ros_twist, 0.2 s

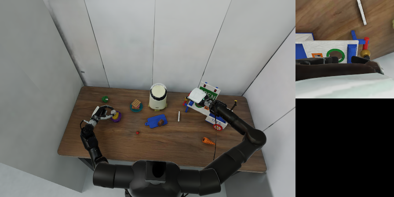R 540 -256 173, 22 -13 -97, 50 87 0, 26, tips -42 132 169, -41 182 164, -32 123 100, -54 126 97, -74 129 93. L 460 310 100, 23 -96 -18, 97 24 -1, 35, tips 11 126 180, 13 182 175, 16 127 110, 35 129 106, 53 131 102. Camera -137 25 1165, 57 4 -82, 6 -100 0

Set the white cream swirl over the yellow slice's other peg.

right_twist: {linear: {x: 0.000, y: 0.000, z: 0.000}, angular: {x: 0.00, y: 0.00, z: 0.00}}
right_gripper: {position: 0.032}
right_thumb: {thumb_x: 0.000, thumb_y: 0.000, thumb_z: 0.000}
right_index: {index_x: 0.000, index_y: 0.000, index_z: 0.000}
right_middle: {middle_x: 0.000, middle_y: 0.000, middle_z: 0.000}
right_ring: {ring_x: 0.000, ring_y: 0.000, ring_z: 0.000}
right_little: {little_x: 0.000, little_y: 0.000, little_z: 0.000}
left_twist: {linear: {x: -0.002, y: -0.015, z: -0.017}, angular: {x: -0.29, y: -0.04, z: 0.04}}
left_gripper: {position: 0.000}
left_thumb: {thumb_x: 0.000, thumb_y: 0.000, thumb_z: 0.000}
left_index: {index_x: 0.000, index_y: 0.000, index_z: 0.000}
left_middle: {middle_x: 0.000, middle_y: 0.000, middle_z: 0.000}
left_ring: {ring_x: 0.000, ring_y: 0.000, ring_z: 0.000}
left_little: {little_x: 0.000, little_y: 0.000, little_z: 0.000}
